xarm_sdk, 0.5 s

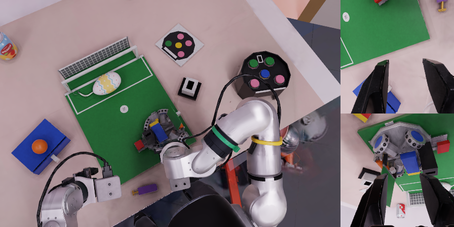R 241 -55 131, 41 -14 -90, 31 95 -1, 37. L 260 147 156, 24 -33 -91, -86 36 -36, 37. Camera 93 36 915, 27 -17 -95, -52 -85 0
right.set_servo_cartesian([240.6, -54.8, 130.8, -179.4, 25.6, 162.1])
right.set_gripper_position(375)
left.set_servo_cartesian([259.9, 147.4, 155.9, -158.6, -11.4, -117.3])
left.set_gripper_position(379)

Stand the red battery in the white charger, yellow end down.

right.set_servo_cartesian([207.3, -60.1, 111.7, -179.5, 25.4, 137.9])
right.set_gripper_position(380)
left.set_servo_cartesian([260.1, 147.4, 155.9, -158.6, -11.4, -117.3])
left.set_gripper_position(394)
